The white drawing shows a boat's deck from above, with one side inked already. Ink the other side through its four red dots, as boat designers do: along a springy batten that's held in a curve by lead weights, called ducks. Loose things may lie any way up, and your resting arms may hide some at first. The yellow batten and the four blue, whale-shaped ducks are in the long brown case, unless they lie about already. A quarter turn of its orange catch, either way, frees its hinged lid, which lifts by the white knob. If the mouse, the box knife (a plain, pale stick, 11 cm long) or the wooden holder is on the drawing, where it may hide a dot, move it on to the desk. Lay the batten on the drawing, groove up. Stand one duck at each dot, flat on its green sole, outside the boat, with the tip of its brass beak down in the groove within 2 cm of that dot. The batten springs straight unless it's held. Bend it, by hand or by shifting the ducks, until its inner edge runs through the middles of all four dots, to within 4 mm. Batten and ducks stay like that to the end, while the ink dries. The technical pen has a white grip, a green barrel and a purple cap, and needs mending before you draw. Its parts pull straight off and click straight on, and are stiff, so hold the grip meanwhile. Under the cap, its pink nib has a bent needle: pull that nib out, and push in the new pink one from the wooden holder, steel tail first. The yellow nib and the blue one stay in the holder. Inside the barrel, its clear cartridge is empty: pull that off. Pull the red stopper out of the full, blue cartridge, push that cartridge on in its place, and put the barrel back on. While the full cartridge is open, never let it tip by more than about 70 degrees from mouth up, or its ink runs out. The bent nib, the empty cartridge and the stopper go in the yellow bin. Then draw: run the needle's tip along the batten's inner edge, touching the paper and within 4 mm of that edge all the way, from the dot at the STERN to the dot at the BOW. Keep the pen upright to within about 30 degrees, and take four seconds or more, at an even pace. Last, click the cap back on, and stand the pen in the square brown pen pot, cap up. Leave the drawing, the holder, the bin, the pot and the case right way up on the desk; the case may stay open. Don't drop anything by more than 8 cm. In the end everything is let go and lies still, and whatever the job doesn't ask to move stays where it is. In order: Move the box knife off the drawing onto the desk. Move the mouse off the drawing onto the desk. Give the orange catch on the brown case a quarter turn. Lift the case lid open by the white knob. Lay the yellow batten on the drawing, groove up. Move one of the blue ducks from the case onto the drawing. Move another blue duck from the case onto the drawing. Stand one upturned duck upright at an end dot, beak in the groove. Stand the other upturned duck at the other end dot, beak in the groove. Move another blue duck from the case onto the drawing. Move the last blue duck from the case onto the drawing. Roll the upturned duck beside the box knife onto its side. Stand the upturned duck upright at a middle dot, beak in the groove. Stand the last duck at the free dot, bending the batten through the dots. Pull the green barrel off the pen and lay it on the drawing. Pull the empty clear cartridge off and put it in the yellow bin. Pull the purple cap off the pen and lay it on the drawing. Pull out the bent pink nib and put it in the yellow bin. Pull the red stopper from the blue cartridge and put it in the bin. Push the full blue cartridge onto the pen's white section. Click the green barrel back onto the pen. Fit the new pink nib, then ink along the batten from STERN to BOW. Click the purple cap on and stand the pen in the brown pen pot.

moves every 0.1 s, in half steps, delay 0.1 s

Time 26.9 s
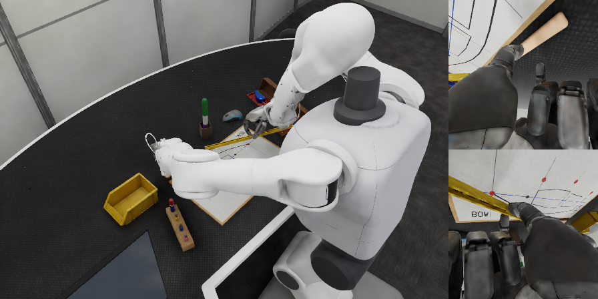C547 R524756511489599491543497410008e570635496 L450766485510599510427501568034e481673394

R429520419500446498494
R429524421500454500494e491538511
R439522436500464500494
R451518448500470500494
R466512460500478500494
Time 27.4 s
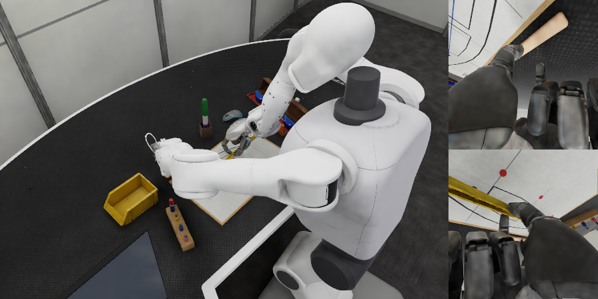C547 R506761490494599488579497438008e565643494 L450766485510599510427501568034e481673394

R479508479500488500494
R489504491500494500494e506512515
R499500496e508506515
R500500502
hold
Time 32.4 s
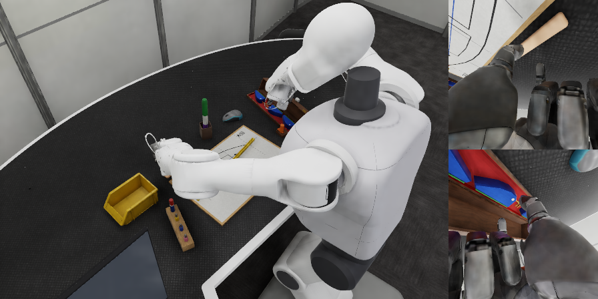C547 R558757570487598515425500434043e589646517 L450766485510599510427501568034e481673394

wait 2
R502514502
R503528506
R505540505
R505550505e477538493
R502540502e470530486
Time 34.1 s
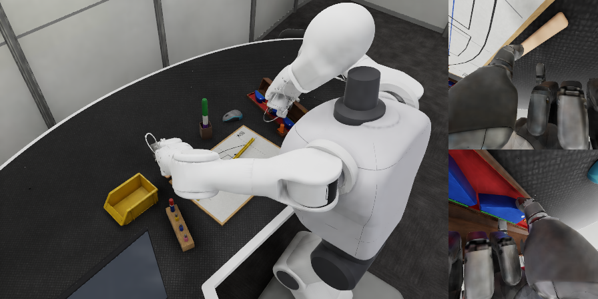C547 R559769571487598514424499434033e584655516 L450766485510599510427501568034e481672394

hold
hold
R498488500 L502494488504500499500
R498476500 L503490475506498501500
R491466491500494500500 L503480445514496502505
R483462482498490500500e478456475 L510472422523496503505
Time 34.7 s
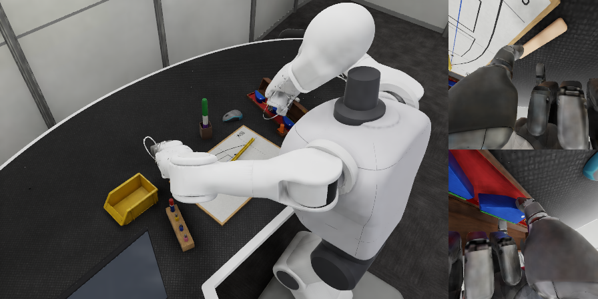C547 R559765571487598514425499434033e583652515 L451764481510598515427497568035e480671387

R460478457494470503500e472462469 L507466400527494503507
R438494432493452505500 L512460391531494502506
R431498420491446505500 L508466406527492503506
R426498415488442504500 L506474425521494503500
R424500413488440504500 L505482449514496502500
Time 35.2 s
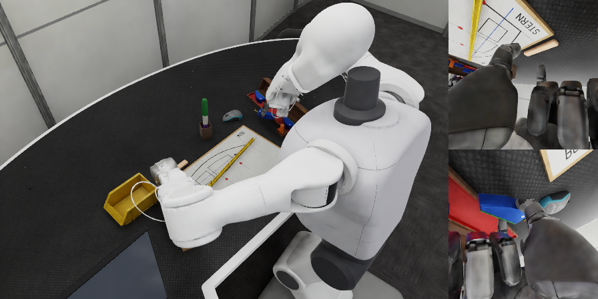C547 R544762555481598500455491411033e579644509 L455754457506592539424479562044e481666359

R424500413489440506500e499492496 L502490467508498501500
R426498413489440506500e504498503 L502496486
R428498417489442506500 L501500496
R426500413489442506500
R426500413491442505500
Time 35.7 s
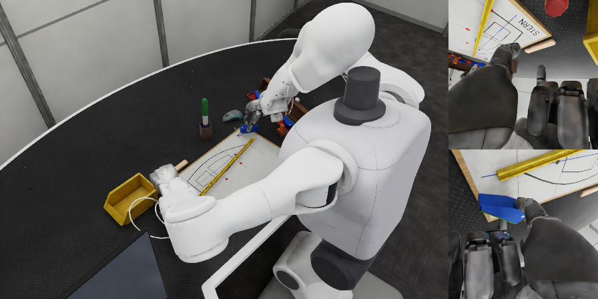C547 R523761530482596478512480403033e576642506 L455752451505590544424475560044e483666351

R426500413497450504500e489518495
R426500413503458504500e490522497
R426500415507464505500
R424502411509466507500
R426502411509468505500e472526471
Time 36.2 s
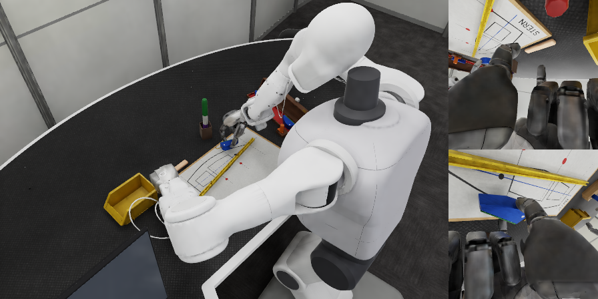C547 R502761506489596473553482417033e570647501 L455752451505590544424475560044e483666351

R426500411509468505500e477530479
R426500415509468507500
R426500411511468507500
R428500411511468505500
R430502416509470505500
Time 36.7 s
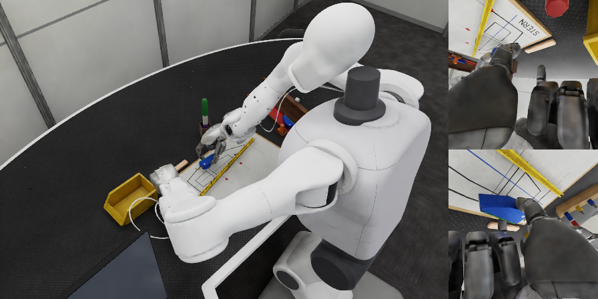C547 R481761482491597479577494437033e563657494 L455752451505590544424475560044e483666351

R440504431507476505500
R454506444504480503500
R476522469502490502500
R493538491
R498532498
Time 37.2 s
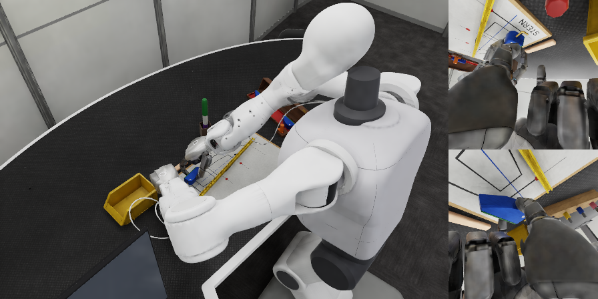C547 R469764467491598482587499452033e563674492 L455752451505590544424475560044e483666351

R500522498
R502510498500500500516
R502502500500500500516
R500500502500500500508
hold
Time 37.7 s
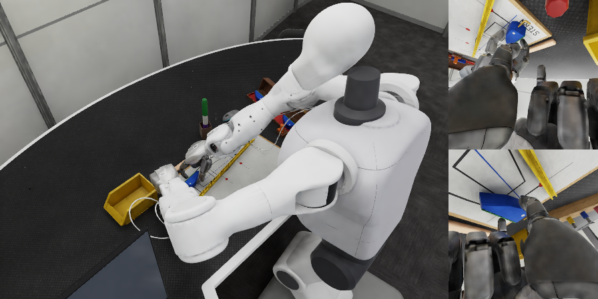C547 R469768467491598482587499451042e563679492 L455752451505590544424475560044e483666351

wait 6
R500488500
R500476500
R503460510 L505504507
R508448517500504500500 L512508515
R527464553498524498500e538484557 L529516533
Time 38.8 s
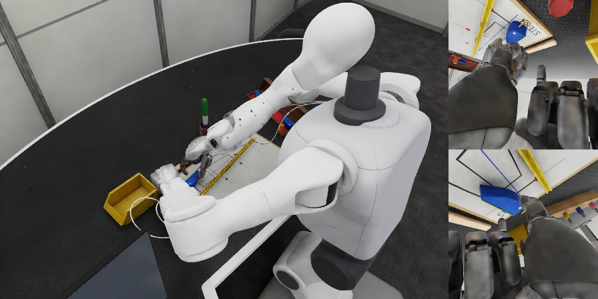C547 R470761468491598482587499451043e565675496 L456753452505590544424475560044e483666352

R548484584496540499500e554496570 L541524549
R558496605494544499500 L543524549
R561498607494546499500 L538520543500502500500
R563500609494548497500 L526514531
R563498609494546497500 L517510520
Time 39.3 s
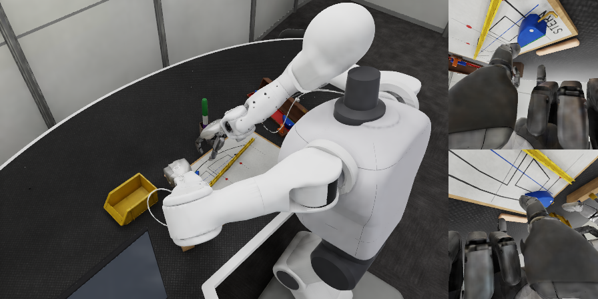C547 R484758492486597482563495423043e578671511 L466758463505590544424475560044e480669362

R563498611494546499500e523442523 L507504509
R561498611494546499500 L503500504
R559496609496546499500
R563498609496546497500e520462511
R561498607498548502500
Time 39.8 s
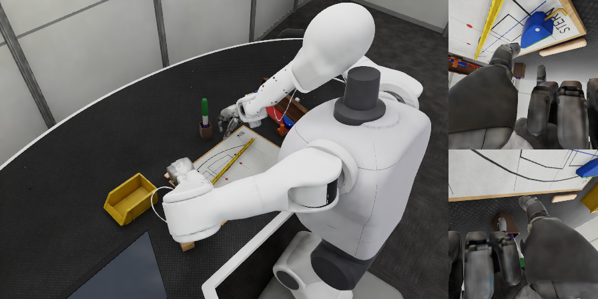C547 R501758522481597484523488403043e587661518 L467759465505590544424475560044e480670364

R561498607505550505500
R565498606509552505500e502476500
R561496607511552509500
R558498605511550509500
R563500607511552507500
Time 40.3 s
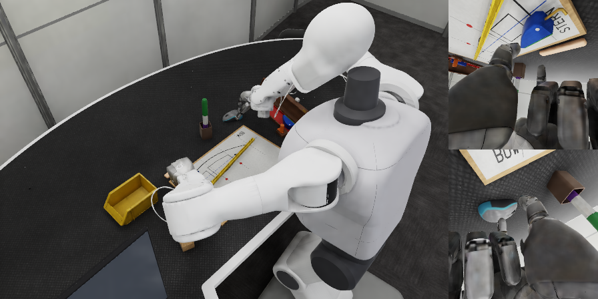C547 R518757552471596502475494403043e589656519 L467759465505590544424475560044e480670364

R563500607511552509500
R562500605511552509500
R560500599509550507500
R552500590509544507500
R542500573507536505500
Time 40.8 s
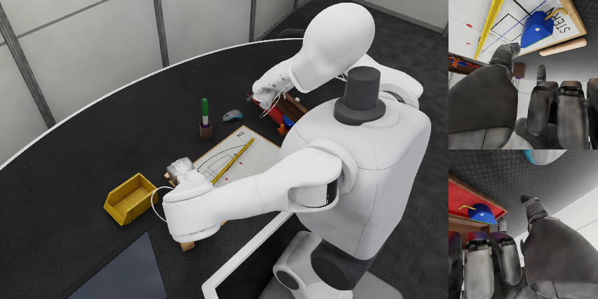C547 R535757581471592526432499426043e588660519 L467759465505590544424475560044e480670364

R534500558506530503500
R521500540504520503500
R513500524502512502500
R508500511
hold
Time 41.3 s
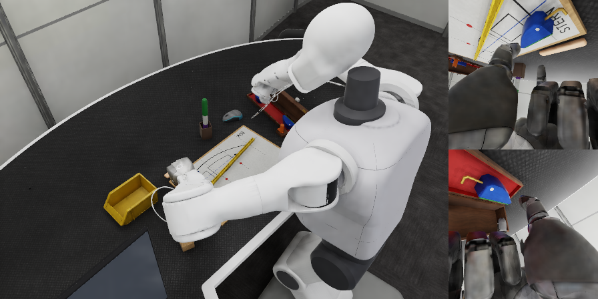C547 R543757594475590536418500442043e584666517 L467759465505590544424475560044e480670364

hold
hold
R502514502 L500514500
R505528505500498502500 L500528502500498500500
R507542507 L502542502500496500500
R509552509500498500500e490552485 L500552502500494500500
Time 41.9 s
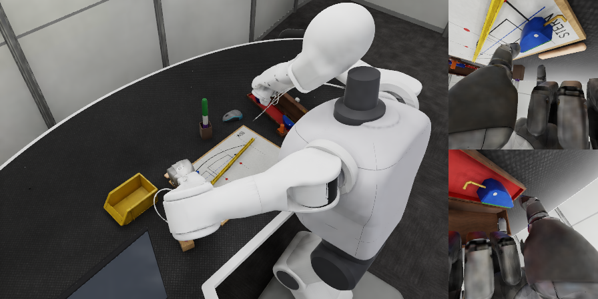C547 R543761595474590536419499442043e584669516 L467763465504589544424474559044e480672366

R504542501e485542480 L502542502
R498528498 L502528502
R498514500500500500479 L500514500500500498478
R500504500500500500479 L502504500500502498478
R500498500500500500492 L500500500500500500492
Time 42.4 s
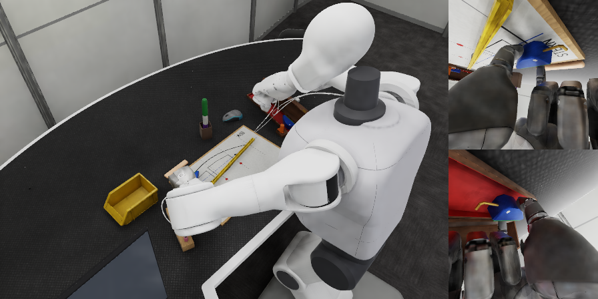C547 R544769595474590535419499441035e583679513 L467771466504590544422475558035e480677371

R500498500500500500492 L502500500500500500492
R500500502500500500492 L500500500500500500492
hold
hold
hold
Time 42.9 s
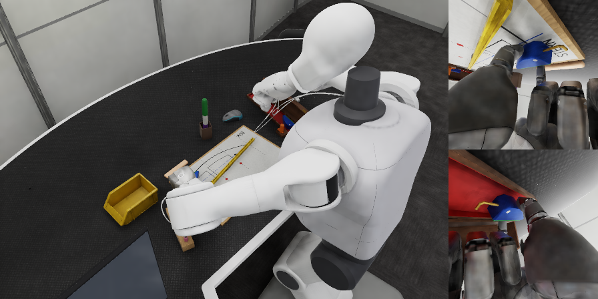C547 R544769595474590535419499441035e583678513 L467771466504590544422475558035e480677371

hold
R498486500 L500500500497500494490
R498474498 L498498502492500489490
R497462494502494500490 L496496503483500480490
R496458486500488500490 L494496503478500471490
R499466460500466500490e505416509 L495496505478502469490
R501478431502444498490e516412512 L495494505476500469490
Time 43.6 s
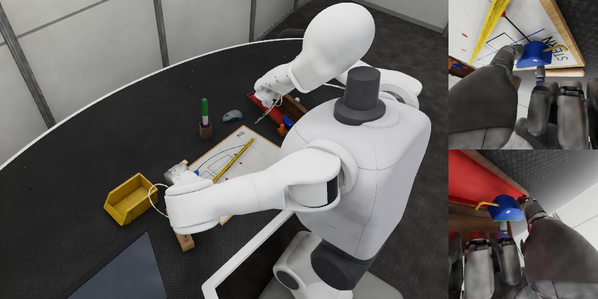C547 R544762591471590532425499434035e584666516 L466771466521592532420498560035e480674372

R503480419501436496490 L493496505476500469490
R503478415502432498490 L493496505478500469490
R504482413500430498490 L493498507476500469504
R504482413499430496490 L493498507476502469500
R502484411499430496490 L493498507478500471500
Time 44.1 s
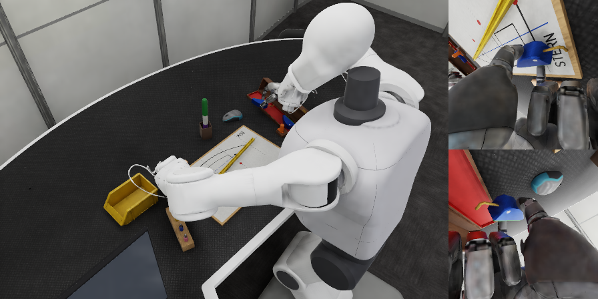C547 R544757568460591509480501402035e591648519 L465770467550586511425536556035e479673380

R502488411500430498490 L495500507478500473500
R504492411500430498490 L499500506485500480506
R504496411500430498490 L501500504490500487500
R502500411498430498490 L497500504495502493500
R502502411498430500490 L495500509
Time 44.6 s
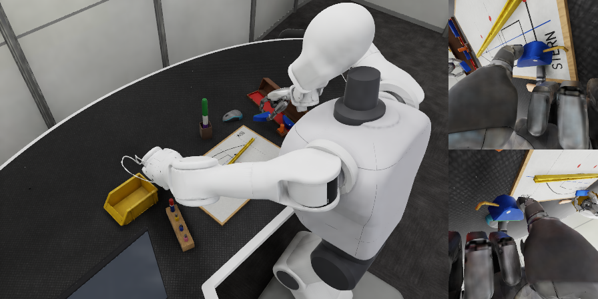C547 R546755542465592482547501412035e592642518 L463770468565576499434557549035e481676391

R502506411496430501490e516510512 L491500509500500500514
R502510411496430501490e520514515 L487498510
R505512415496432503490 L485498512500500500496
R504514411496430501490 L487500512500500500492
R503516415496432501490 L487500510500500500504
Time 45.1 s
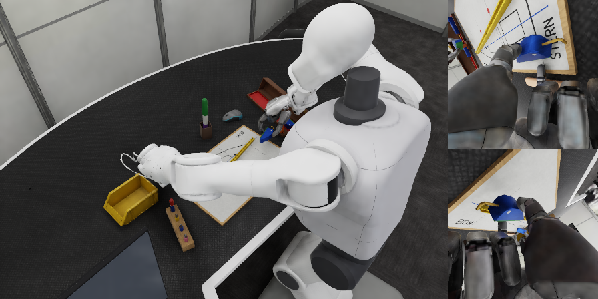C547 R547757517485591461593499462035e594646520 L460769471566575499435558549039e482678396

R501514417496434503490e535538524 L487500508498500500506
R503512431496446501490 L491492505498500500505
R503510447498458500490 L495484505500500500505
R501506462498470500490 L496486503501502508500
R501504476498482500490e538536515 L498490500502502516500
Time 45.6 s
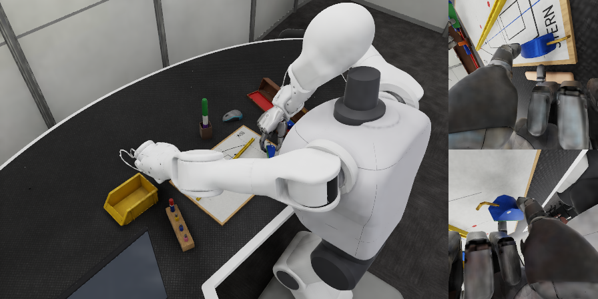C547 R548761498507590457599499514035e601654524 L458767473565576498434557549042e483677398

R501502490500492500490 L496482499504504532500
L496474499506506546500
L500470498509506551500
Re515510504 L505472495509506553500
Re517512506 L509476495508506547500
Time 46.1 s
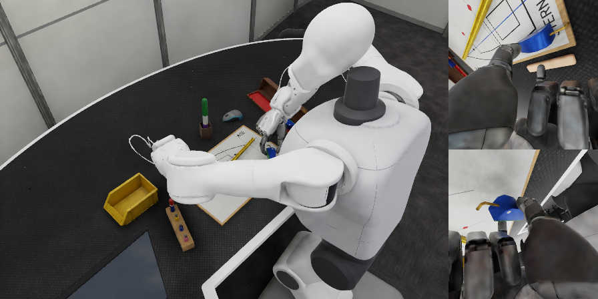C547 R548761496509590457598499520035e605658526 L458761473532595501421526556042e479667387

L512480496508506541500
L508488497506504527500
L504492497502502516500
L500496498501500508500
hold
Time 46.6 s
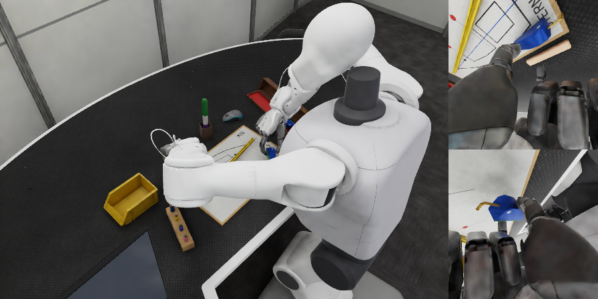C547 R547761496509590457598500520035e607659526 L460758472505600505420501560042e478662382

hold
hold
hold
R498510498498504500490 L500514498500504500500
R496518497496508499490 L501528496500508500500
R491524495496512499490 L503542496498510500496
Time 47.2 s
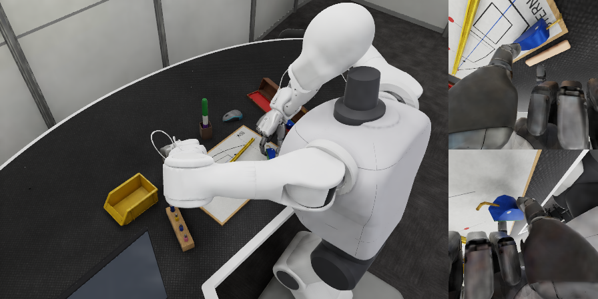C547 R547763496509589456598499518035e607661526 L460760472504600505421500561042e478663382

R489530493496516499490 L501550496498510500500
R493524495496510499490e508530501 L504542499500506500500
R498514498e510524501 L504530499
R500506502500500500514 L502514500500502500472
R500502500500500500514 L500504500500500500472
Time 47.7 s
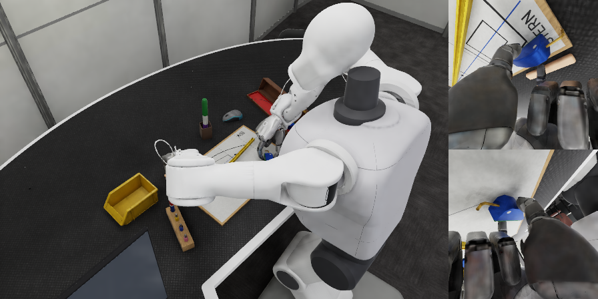C547 R546768495506588453600499509035e608667526 L460769471504600504424500566032e478668385

R500500498500500500507 L500500502500500500492
L500500502500500500492
L500500500500500500492
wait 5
R500500500506502503500
R500502500513504506500
R502500500518508512500
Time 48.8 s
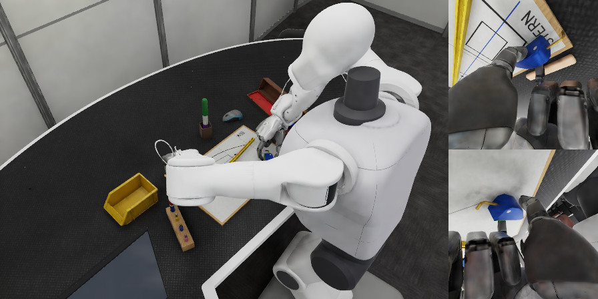C547 R545768495504590456600500509043e608666527 L460770471504600504425500566023e478668385

R502500500524510515500
R500500502524510513500
R500500500524508513500
R500500500524508515500
R500500498524510515500
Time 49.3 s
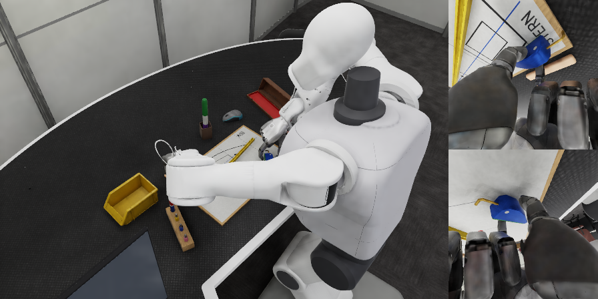C547 R546769494489597478599512502043e610661527 L460770471504600504425500566023e478668385

R500500498524510515500
R500500498524510515500
R500500500520508511500
R502502500513506506500e521514503
R502502498506502503479e521514503
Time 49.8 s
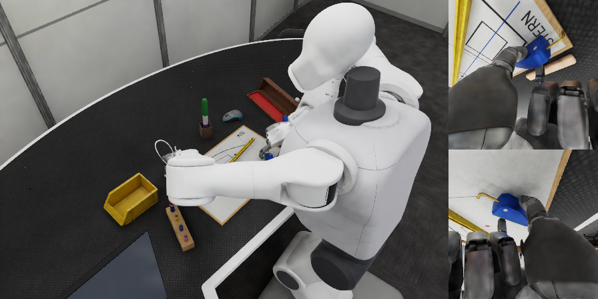C547 R546769494475597500597525497043e611660527 L460770471504600504425500566023e478668385

R502500500502500500479
R500500500500500500491
R500500500500500500491
R500500500500500500491
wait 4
R498500500499500492490 L502488500
R496498501500500486490 L502478500
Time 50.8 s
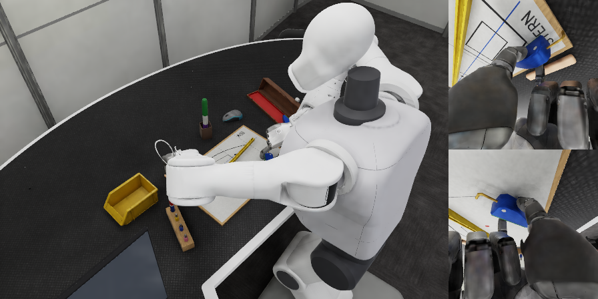C547 R546769494476597502597524497036e612661527 L460769471504600504425500566023e478667385

R494496501501500474490 L503464496500508500490
R492496501499500464490 L513456490500518500490
R492494499499500462490e466476490 L529462474502540500490
R490494499499500460490e464482489 L545470460502560500490
R490496499499500460490 L550476455500564500490
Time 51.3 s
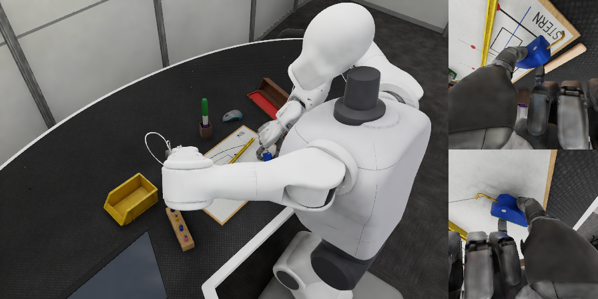C547 R544768494506600501600494497036e604655525 L466761467505600503443501582023e478661378

R490496499499500462490 L553480457500566500490
R490498499499500462504 L551496457502568500490
R488498500499498462500 L551508457502568500490
R490498497499498462500 L549520457500564502490
R492500497499500464500 L547528461500562502490
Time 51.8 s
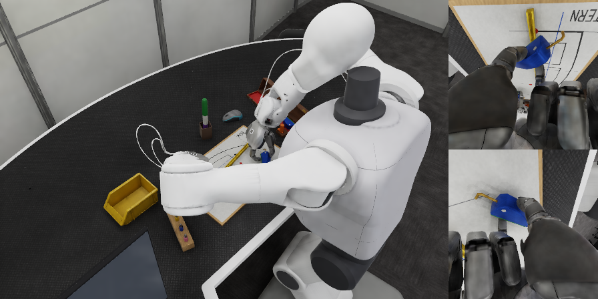C547 R541767494542591500591458497036e591653520 L481760454505600499504500600023e478658372

R494500497499500474506 L542526468500552500490
R496498497500500484500 L533520473500542498490
R492500499499500492500 L522514483500528498490
R490500499 L515510490500516500490e499490524
R488500498500500500514 L505504495500508500490e501486522
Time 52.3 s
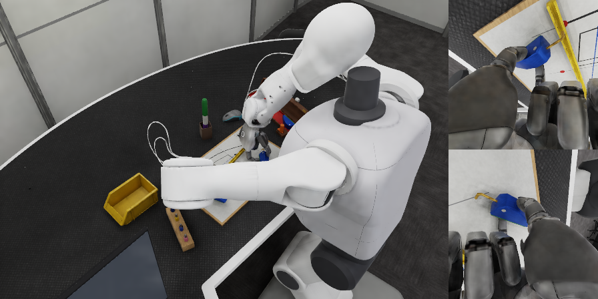C547 R538767494557582500582443497036e582655515 L490766446505600497543501590023e478659377

R482498498 L501498504
R482498498500500500496
R482500498500500500492
R482498500500500500504
R482498502500500502505 Le500486514
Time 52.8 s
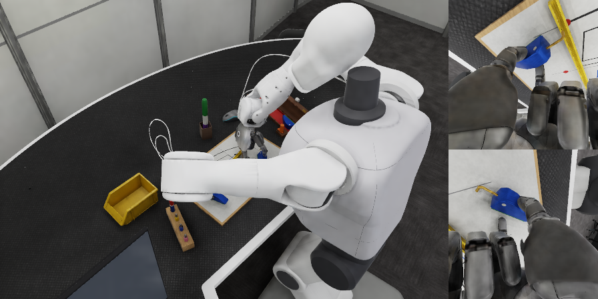C547 R534766494558581499581442498039e580656513 L490766446505600497544501590023e478657379

R486494502500500500505 Le500484518
R490486501502500500505
R496486499503500506500
R498490500504500514500
R500482502506498527500
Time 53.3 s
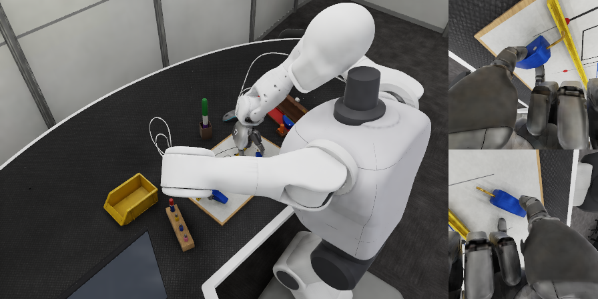C547 R531764494555584501584445497043e581654513 L490766446505600497545500590023e478656381

R500474502509496539500 Le502486518
R504474499512498547500 Le502484518
R510474497511498551500e575478534
R514478498510498543500e566490527
R516484498509500535500
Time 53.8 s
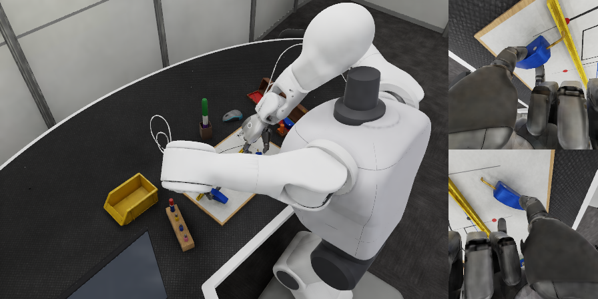C547 R533758493517598511598483497043e595647521 L490766446505600497545500589023e478654383

R510488497505500524500
R506492499504500516500
R504496499501500508500 Le502488514
Le502488514
hold
